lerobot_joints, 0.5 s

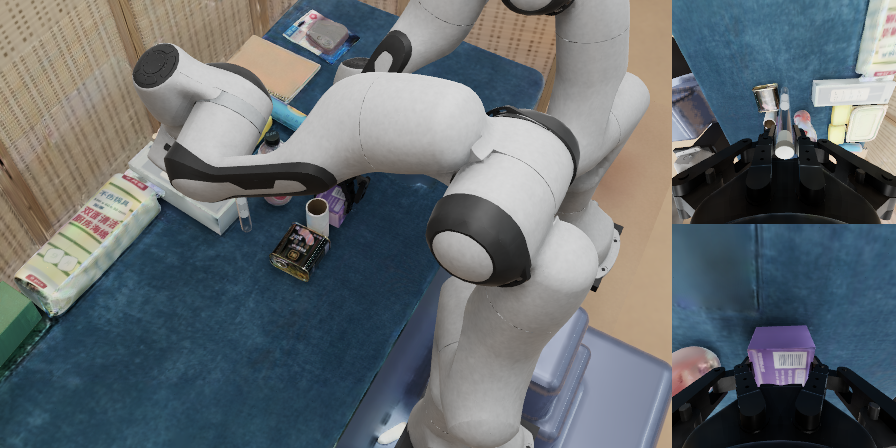R joints -16 19 34 -146 36 165 26, 423 -71 36, -1 35 -94, -100 -1 1, 58. L joints 28 -9 -32 -123 -23 113 -121, 497 136 327, -4 -28 -96, 99 -14 0, 21. Camera -29 699 1281, 28 -48 -83, -87 -50 0
{"right_j1.pos": -16.0, "right_j2.pos": 19.3, "right_j3.pos": 34.3, "right_j4.pos": -146.3, "right_j5.pos": 36.4, "right_j6.pos": 164.8, "right_j7.pos": 26.1, "right_grip.pos": 68, "left_j1.pos": 27.7, "left_j2.pos": -8.9, "left_j3.pos": -32.0, "left_j4.pos": -123.4, "left_j5.pos": -23.4, "left_j6.pos": 112.9, "left_j7.pos": -121.2, "left_grip.pos": 24}

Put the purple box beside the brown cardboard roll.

{"right_j1.pos": -14.0, "right_j2.pos": 20.5, "right_j3.pos": 34.1, "right_j4.pos": -145.7, "right_j5.pos": 36.0, "right_j6.pos": 166.0, "right_j7.pos": 27.8, "right_grip.pos": 97, "left_j1.pos": 27.7, "left_j2.pos": -8.9, "left_j3.pos": -32.0, "left_j4.pos": -123.4, "left_j5.pos": -23.4, "left_j6.pos": 112.9, "left_j7.pos": -121.2, "left_grip.pos": 0}
